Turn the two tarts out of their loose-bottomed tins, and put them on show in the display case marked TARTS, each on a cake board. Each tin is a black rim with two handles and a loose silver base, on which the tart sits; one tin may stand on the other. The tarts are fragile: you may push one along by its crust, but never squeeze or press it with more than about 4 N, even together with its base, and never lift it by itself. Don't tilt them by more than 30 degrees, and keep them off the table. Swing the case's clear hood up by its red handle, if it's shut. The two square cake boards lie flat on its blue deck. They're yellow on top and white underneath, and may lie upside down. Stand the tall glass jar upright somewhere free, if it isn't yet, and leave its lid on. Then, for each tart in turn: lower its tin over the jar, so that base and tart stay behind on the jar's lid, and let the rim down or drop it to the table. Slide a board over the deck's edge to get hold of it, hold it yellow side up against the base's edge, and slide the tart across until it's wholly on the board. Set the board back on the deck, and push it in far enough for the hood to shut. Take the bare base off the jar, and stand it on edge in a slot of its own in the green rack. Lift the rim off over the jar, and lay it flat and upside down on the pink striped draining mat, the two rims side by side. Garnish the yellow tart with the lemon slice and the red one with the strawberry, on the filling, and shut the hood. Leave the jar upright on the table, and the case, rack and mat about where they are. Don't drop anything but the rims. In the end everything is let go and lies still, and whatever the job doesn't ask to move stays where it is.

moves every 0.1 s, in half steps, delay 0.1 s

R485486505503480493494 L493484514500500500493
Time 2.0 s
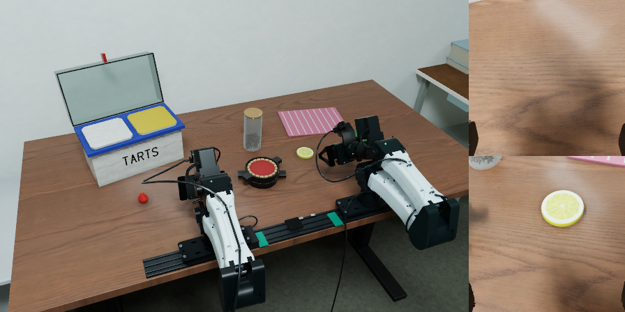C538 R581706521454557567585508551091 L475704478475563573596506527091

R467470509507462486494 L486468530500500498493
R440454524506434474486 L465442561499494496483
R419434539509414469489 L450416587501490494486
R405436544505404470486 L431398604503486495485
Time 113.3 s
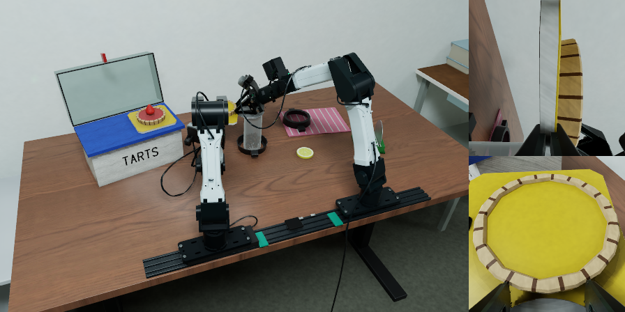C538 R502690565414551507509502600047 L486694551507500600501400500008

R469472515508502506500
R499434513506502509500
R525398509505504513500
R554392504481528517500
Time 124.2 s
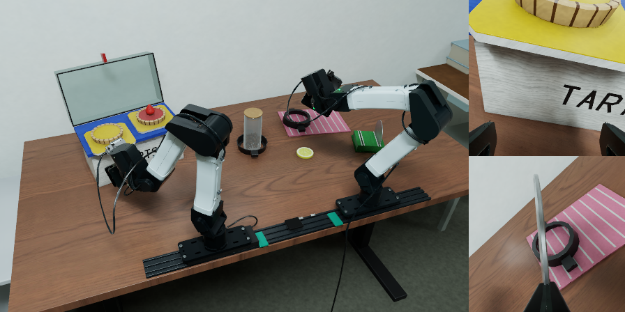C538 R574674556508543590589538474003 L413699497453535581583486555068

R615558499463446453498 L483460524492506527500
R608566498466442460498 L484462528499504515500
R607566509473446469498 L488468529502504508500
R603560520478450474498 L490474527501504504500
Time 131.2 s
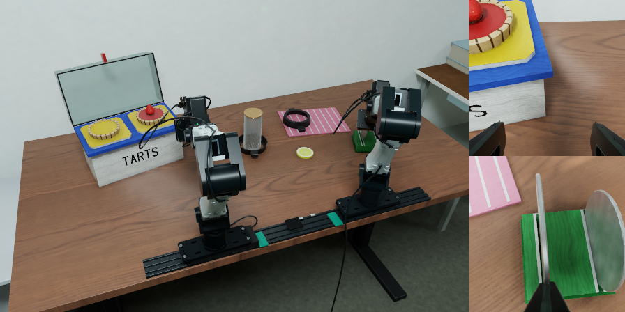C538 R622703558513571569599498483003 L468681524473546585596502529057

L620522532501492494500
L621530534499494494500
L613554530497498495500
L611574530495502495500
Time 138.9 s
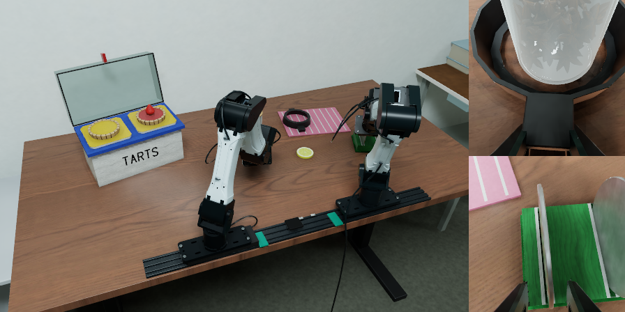C538 R621709558513570570599498484026 L519724547492558581600501509026

R450434452513454493514 L519356510517500492490
R427432420522426487514 L515362503513502493490
R408434402534404480521 L513362501511502493490
R398442396541392474515 L513360501511502493490
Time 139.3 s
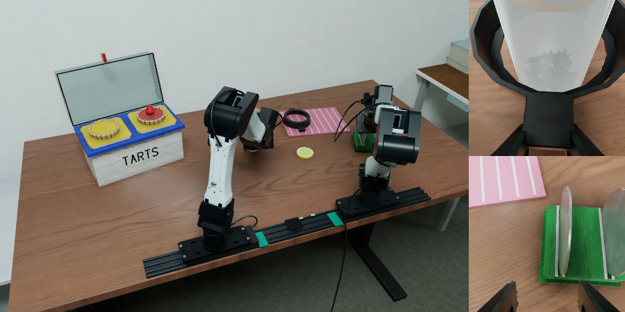C538 R615698548501565576600495503044 L520708547492556582600501509026

R401422416552394468511 L513360501513502493490
R400400430561398463505 L512360499512502491490
R398408449560406468505 L514364497509504484490
R399408463561412472500 L516366496507506476490
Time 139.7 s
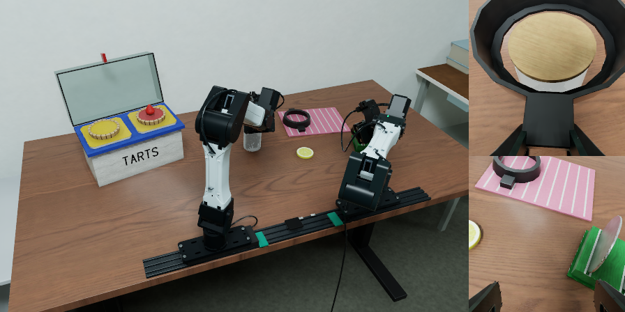C538 R604688533475549583588477541059 L520691547492557582600501509026

R394434475554416477500 L522358489509508442490
R394454483549420481500 L526352480511510413490
R392460502547424481500 L517370465507510394490
R396474513541430482500 L516390455501512387490
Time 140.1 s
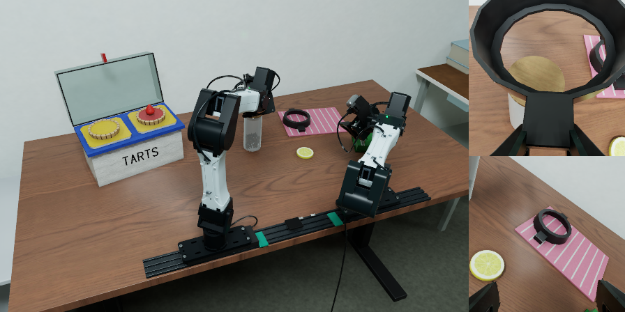C538 R588675532442527577555443561061 L520671546510553584595470507026

R393460526545432482500 L517412447495520386490
R394450538552434478500 L519430438491526387490
R386452550557432481500 L515454431487534388490
R380450558563430481500 L514466425483540391490
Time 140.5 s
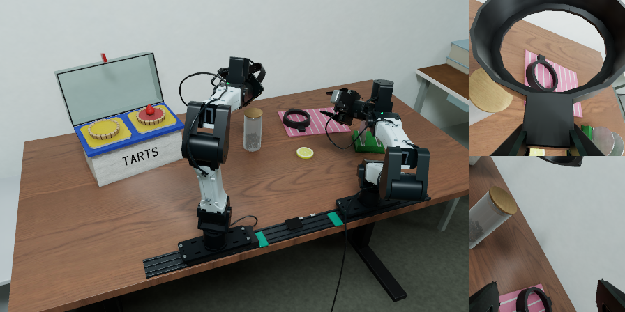C538 R569664538417511555523417551061 L516657542538536585565424503026

R377452571562432486500 L506476437478542396490
R378456579565434489500 L503480448476544403490
R389466589559444491500 L502486454477544419490
R398470591558452493500 L505502460477542434490
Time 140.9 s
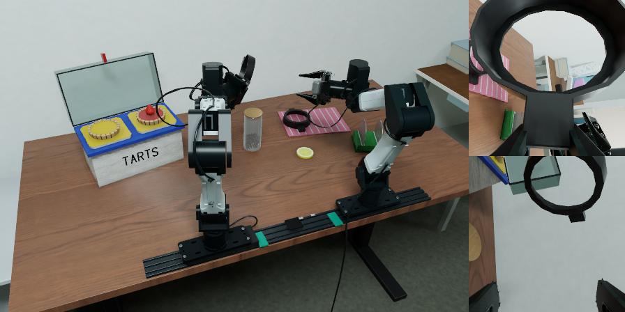C538 R551657553404503529506404528061 L511651539558514580528404496026

R408472582550460495500 L509518465479536452490
R414474573542466497500 L510520471482528465490
R428484545526478498500 L509518477487522478490
R440496524512488497500 L506516482491516488490
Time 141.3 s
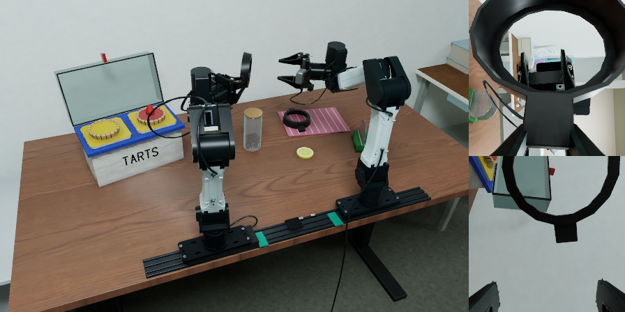C538 R537651568401500511501400503061 L509649538569500572505400496026

R457508508502492498500 L507516484492512494490
R466508506 L507518484493508495490
R477510507 L509516484493508497490
R484510510 L507518486493506497490
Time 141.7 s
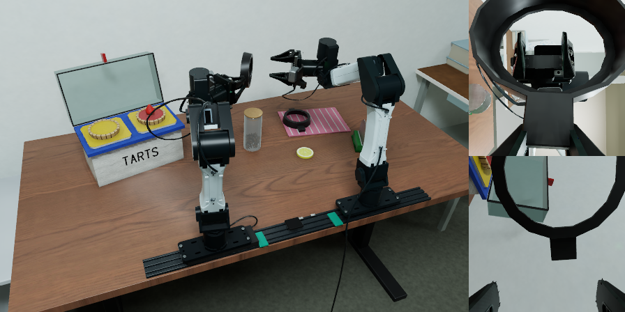C538 R531651568400500505500400500061 L509649538571498570501400496026

R488510511 L507516486493506497490
R488510511 L507518486493506497490
R488510511 L507518486493506497490
R489510513 L507518486493506497490
R488510511 L507516486493506497490
R488510511 L507516486496506499490
R488510511 L507516486496506499490
R488512511 L507516486496506499490
R488512511 L507516486496506499490
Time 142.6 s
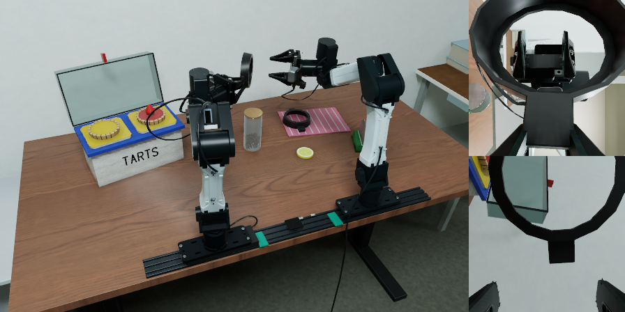C538 R530650568400500505500400500061 L509649538571498570501400497026

R492510510 L507516486496506499490
R494506508 L506512488496506499490
R494506508 L504504491
R494506508 L503500493
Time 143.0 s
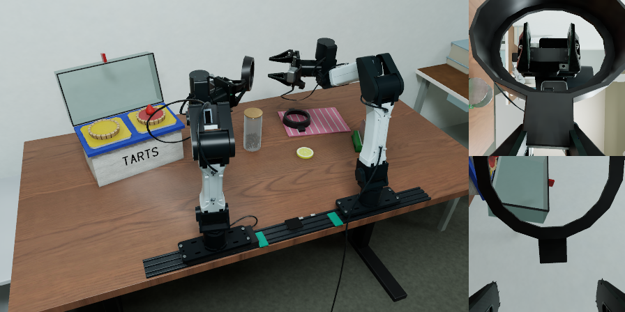C538 R530651569400500505500400500061 L510651536573499568501400499026

R494506508 L501500496
R494508508
R494508508
R494508508
R494508508
R494508508
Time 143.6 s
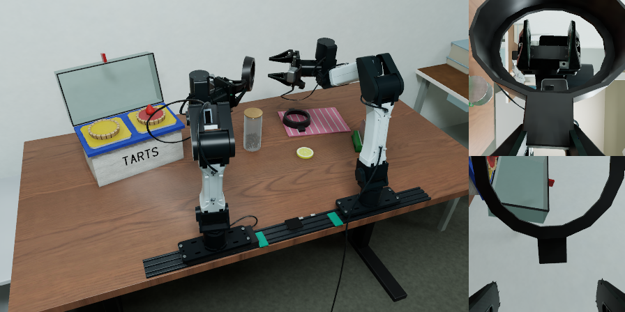C538 R530651569400500505500400500061 L510651536573500568500400499026

R493506506
R497502503
hold
L500496498
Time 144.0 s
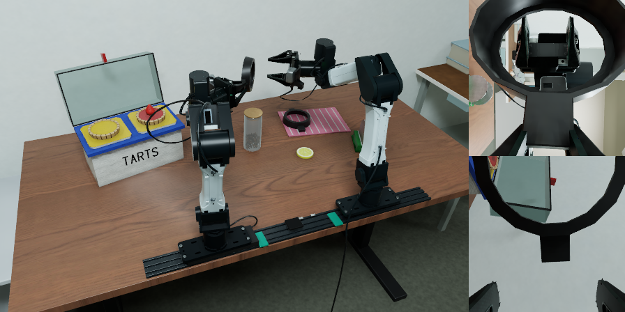C538 R529652570400501505499400501061 L510651536573500568500400500026

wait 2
L502496498
L502496498
R481498508502502500494 L502498500
R463494517504504499494 L500500500
R443494519506502499494
R435492521506502501500
R442496515
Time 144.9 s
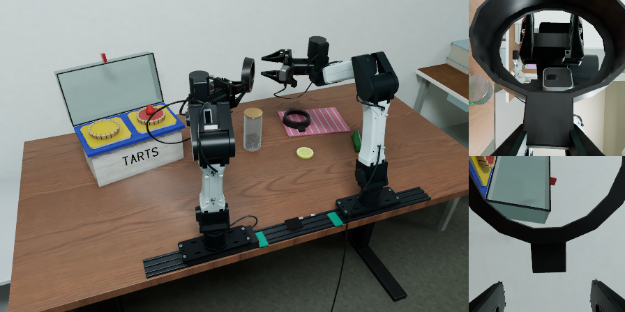C538 R521650572400501505499400499053 L510652536573500568500400500026

R453500509
R468502505500502500500
R478500503
R490500502500500500460
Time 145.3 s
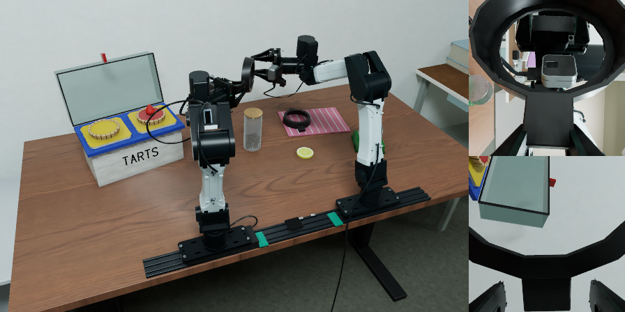C538 R514650572400501505499400498053 L510652536573500568500400499026

R498500498500500500460
R500500498500500500481
R500500498500500500487
R500500498500500500487
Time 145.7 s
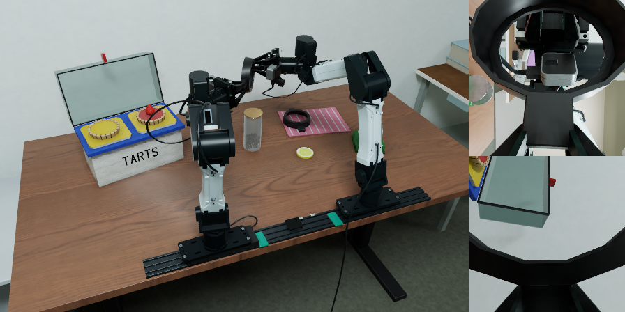C538 R513650572400501505499400498026 L510651536573500568500400499026

R500500498500500500487
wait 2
L500500500500500500529
R500498498 L500500500500500500529
L500500500498500500518
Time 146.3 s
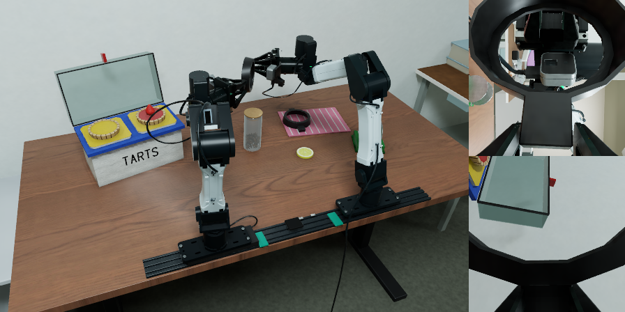C538 R513650572400501505499400497026 L510651536573499568500400499053

hold
R502496500
R502496500
R502496500
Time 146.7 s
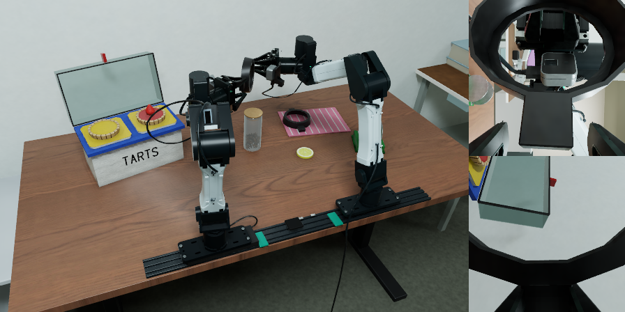C538 R513651572400501505499400498026 L510652536573500568500400500053

R502496500
R524492515496500501490 L496500493500500500500
R546490533490500502490 L491506486496502499500
R588498509466520502490 L485506479
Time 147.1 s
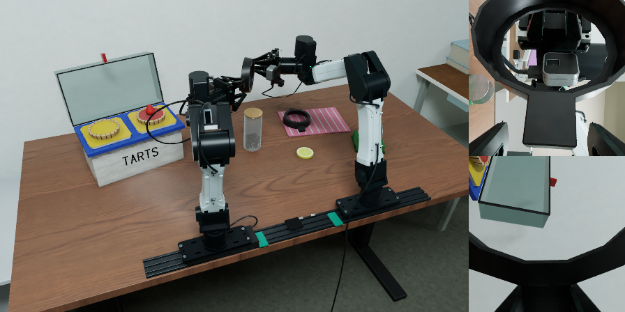C538 R514650573400501505499400498026 L509652536573500568500400501053

R627510483440542499490 L484510477
R645520442424554499490 L486510476
R643504426424558501490 L486512476
R639516436423562503490 L484512477
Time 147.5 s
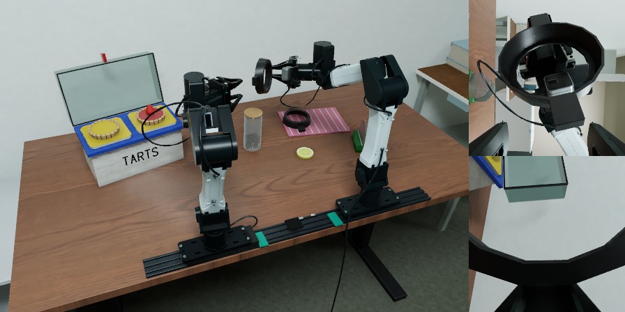C538 R532655568403510523497405530026 L506651533573501568500400501053

R634536447420564502490 L484510477498502500500
R628554467418566502490 L481512482503498505500
R624558478421568504490 L478514484511494512500
R618546498428572506490 L508548508511490528519
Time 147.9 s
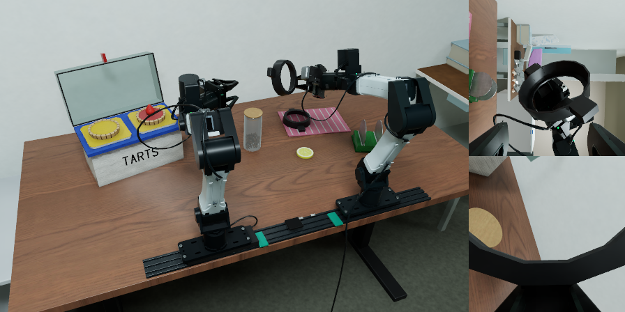C538 R553661557416529545510427567026 L502651530572501569501400500053

R613534509434574507490 L538580530510486543519
R610546522433576505490 L570586548516488560517
R608550533433578505490 L584580561522488571509
R607556545435582504490 L586590564524494579507
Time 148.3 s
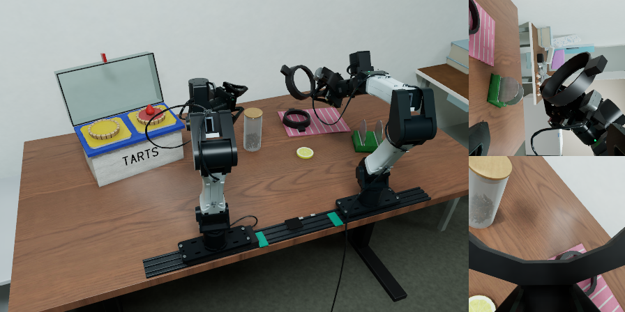C538 R571672556436553556538459583026 L511662531571513569520402497078

R604568552433584503490 L585588567525500584500
R601576563434586501490 L586592564524506589500
R597578574438588500490 L590596562523512593500
R582584592443588494490 L591594559524520595500
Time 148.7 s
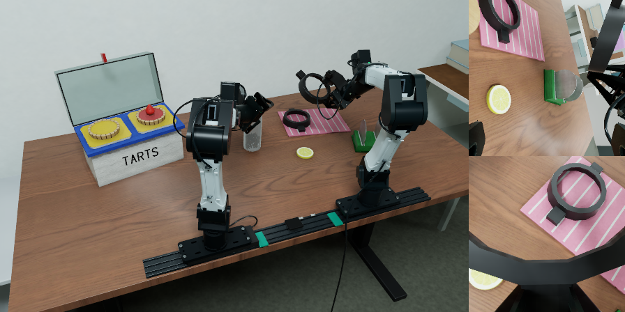C538 R586685563461577551569488571026 L530678538566537565556418489082

R571588605445586492490 L589594560524524597500
R565594612450582487490 L587590556526532597500
R561598615453576484490 L586590552524536595500
R547588600462562486490 L579582550524540589500
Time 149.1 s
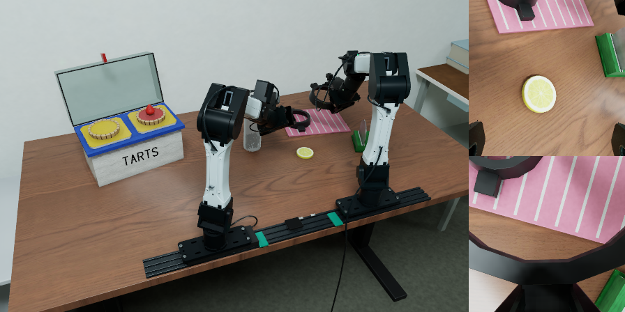C538 R597705582488595529594501535026 L549696544553565554585457469082

R532576587469550489490 L576576546523544585500
R518556553484530493490 L568574538519540574500
R508544533496516499490 L565576532512536563500
R501528514500508500490 L541576517505522542500
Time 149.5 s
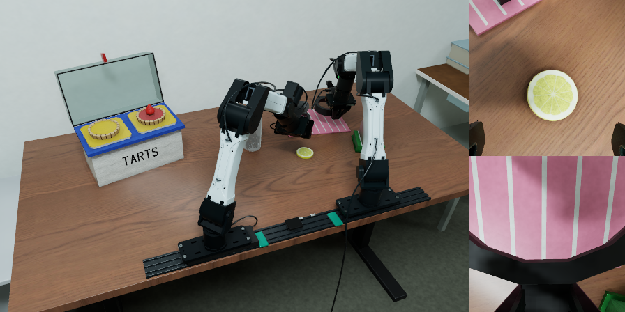C538 R601717591497599515598500517026 L562708548537580547584492447082

R499520513 L520574508503510524500
R498514511 L507558505501502512500
R497510507 L505546505502500508500
R499508504 L505532503501500504500
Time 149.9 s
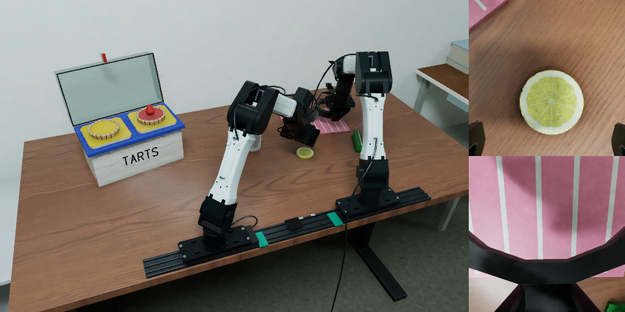C538 R601718592497599516599500516026 L565714549534582547582499443082

R499508504 L503520503500498502500
R499508504 L502522500
R499508504 L502522498
R499508504 L502522498
R499508504 L502522498
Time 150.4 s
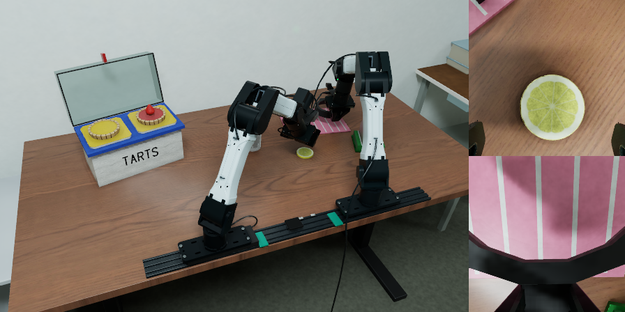C538 R601718593497599516599500516026 L565714550534581548582499443082

R498508502 L502522498
R498506500 L502522498
R498504500 L502522498
L502522498
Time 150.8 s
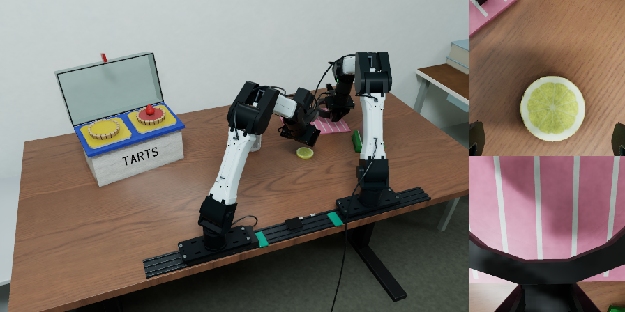C538 R601719593497599516599500515026 L565714550534581549582500443082

L501518496
L502510498
hold
L502504498
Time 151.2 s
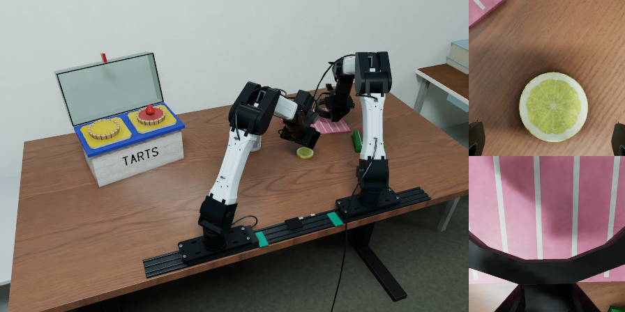C538 R601719593497599516599500515026 L565716550533581548582500443082

L502504498
L502504498
L502504498
L500504498
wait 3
R495518497501498504490 L512504516503498495500
R489536496501494506490 L526504531506498492500
R489552488497496505490 L528526533505498495500
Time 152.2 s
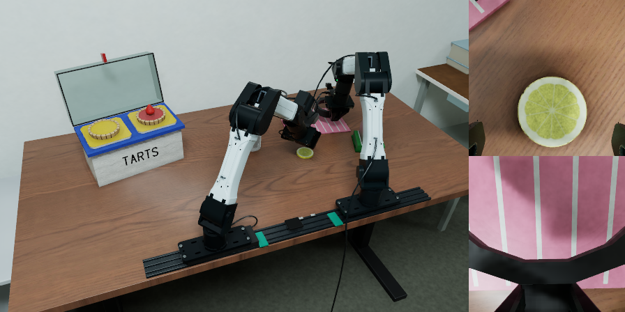C538 R601720595497598519599500515026 L566717551533581549583500444082

R491560479491496504490 L529536530505500495500
R494550481493496504490 L516542517502500498500
R496536482495498503490 L505548503498500500500
R499518488496498501524 L502530502
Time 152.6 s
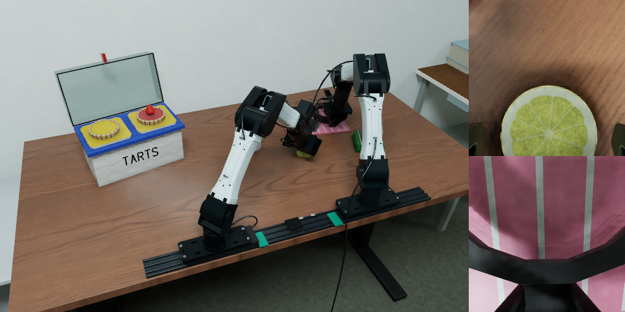C538 R600727595496598519599501516026 L569728553533581549583499444082

R504508491496500499524 L500518502
R504508491496500499515 L500510498498502502473
R504508491 L499506496498502502473
R504506491 L499506496498502502487
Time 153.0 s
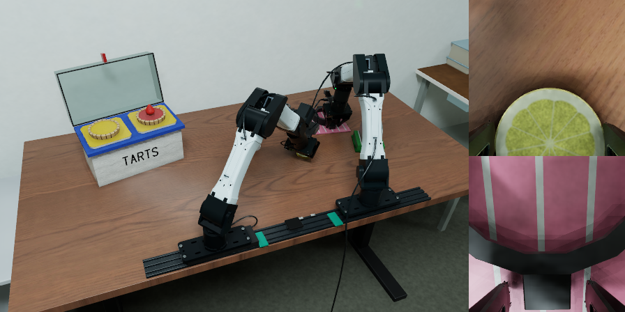C538 R600728595496598519599501516048 L569730554533580549583500444062

R504506491 L499506496497504503494
R502466498502498502500 L499506496497504503494
R497426507507498503500 L501506496497502503494
R501400504507498503500 L501506496497502503504
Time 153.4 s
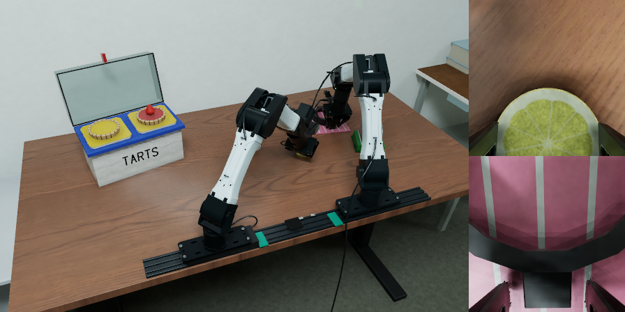C538 R600727594496598517599501516048 L569730554533580549583500444062

R504380509511500502500 L499506496
R504386507511500502500 L505442511505500495500
R506402507511500502500 L506378525514496489500
R507426503508500500500 L466358502510484490500
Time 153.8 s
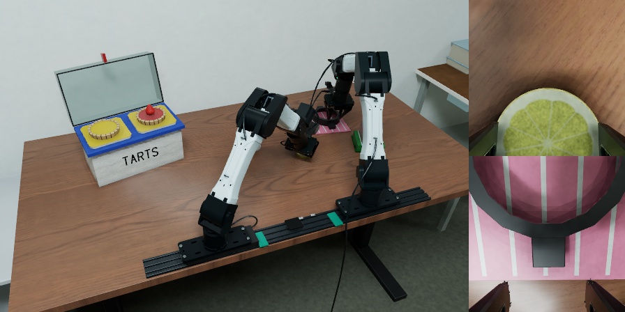C538 R600716594496599516599501516048 L568730553533581548583500445062

R506440501508500500500 L427338484510474491500
R506462499504500499500 L398326466510468491500
R505478497502500498500 L384340457510464491500
R504480499 L373360455509464494500
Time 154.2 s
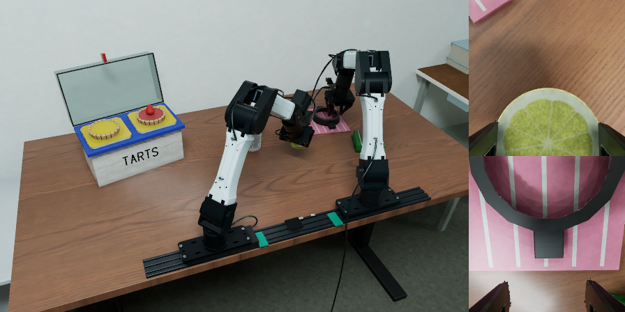C538 R600713593496599515599501516048 L559711547529581551588499453062

R504480499 L368376452507466496500
R503480497 L364388453507472494500
R504480499 L362400453507478494500
R503480497 L355414457505480497500
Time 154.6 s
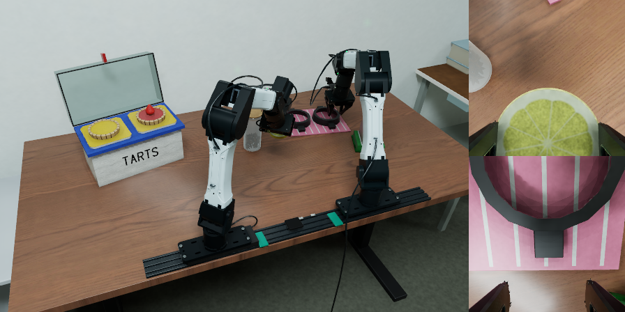C538 R600713593496599515599501516048 L537695538520581556595499468062

R503480497 L353426459505482497500
R503480497 L352438462506486499500
R504480499 L352444464508490498500
R503480497 L353450466508492498500
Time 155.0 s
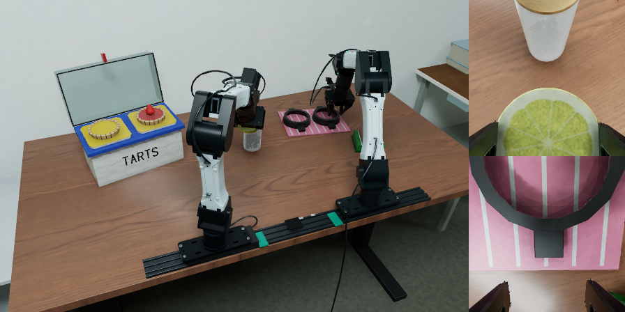C538 R600713593496599515599501516048 L511686532510581558599499484062

R504480499 L353456468508494500500
R502480500 L353452478509494502500
R504480499 L351446487511496504500
R504480499 L350444489511494504500
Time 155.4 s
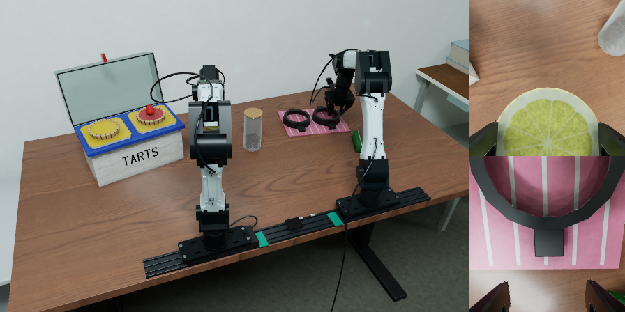C538 R600713593496599515599501516048 L482683528502581559600499498062

R504480499 L347436494515494505500
R504480499 L347446494511492504500
R504480499 L346454492507490505500
R502480502 L343454497509486504500
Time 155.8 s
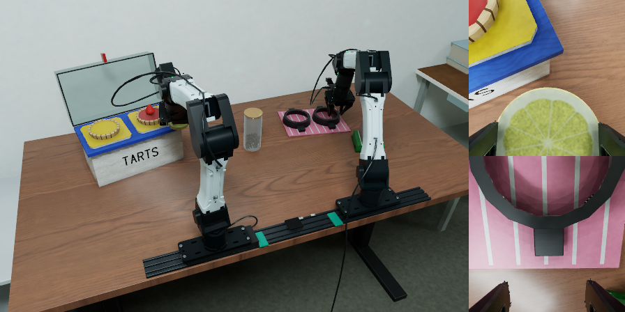C538 R600713593497599514599501516048 L450679525492581559599500513062

R503480503 L340452499509482504500
R501484504 L336454500507474503500
R500488502 L330456502505468503500
R500488502 L337464514504464501500
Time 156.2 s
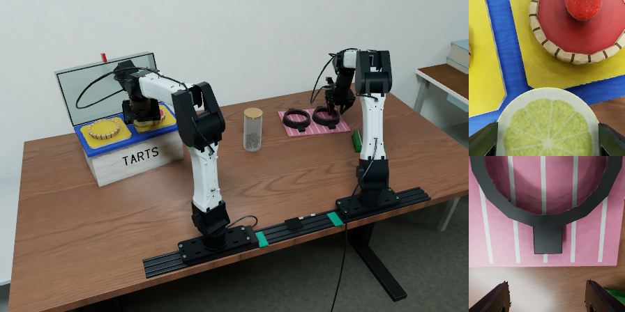C538 R600712593497599515599501516048 L424676525483581556596500528062

R500488502 L344472525502462502500
R500488502 L365474527502464502500
R500488502 L378472524502468502500
R500488502 L416488511502478502500
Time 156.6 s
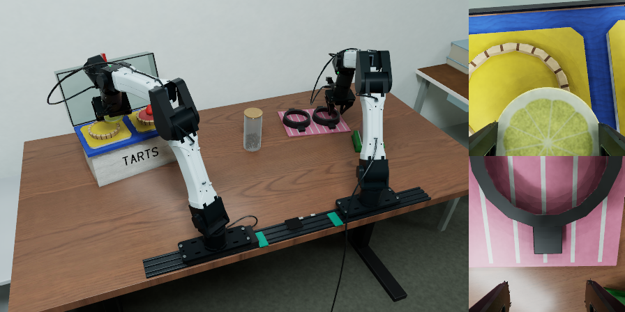C538 R600712593497599515599501516048 L400677530474582551589500545062

R500490502 L448506504505486503500
R500494502 L478494495505492505500
L490478492508496506500
L498492490502498502500
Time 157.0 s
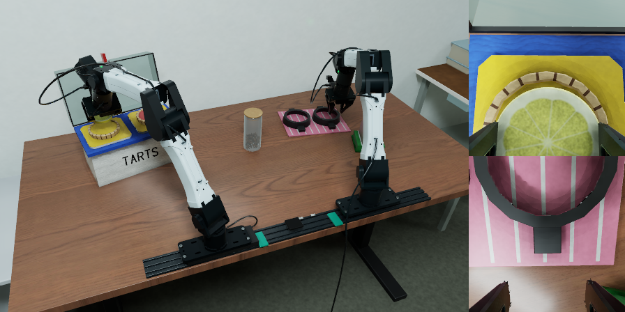C538 R600711593497599516599501516048 L392679532470581550586500551062

L503500495500502500500
L501494496
L499492494
L498490492
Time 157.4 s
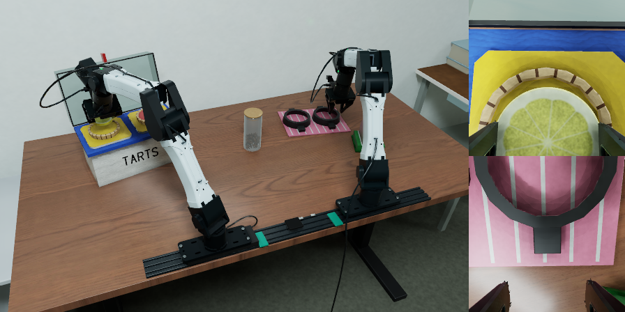C538 R600711593497599516599501516048 L392680532471582549586500551062

L498490492
L499490494
L497488495
L497488495
L497488495
L497488495
L496488493
L496488493
L499488496
L499488496
L504490491503504503500
L509492484505506503500
L509492484505506503500
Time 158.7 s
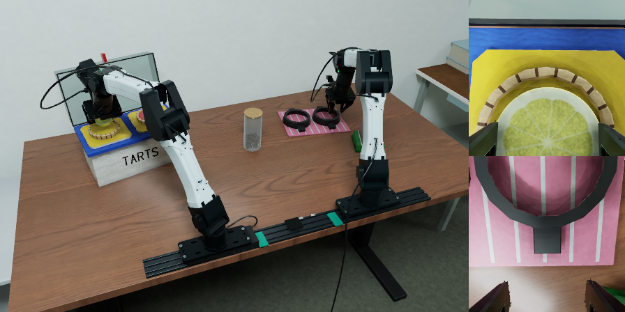C538 R600711593497599516599501516048 L393684532472583548586500550062

L505474487508504506500
L499476496508502506514
L498492498502500502513
L498488498502500502508
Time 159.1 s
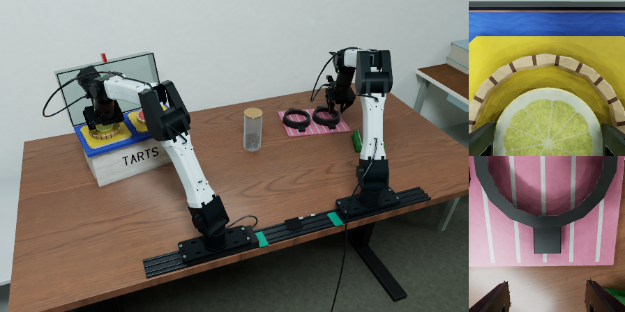C538 R600711593497599516599500516048 L393686531472583549587500550070

L498488498
L502440491508502506500
L507392484510504510500
L510378481512504509500
L505368485516504515500
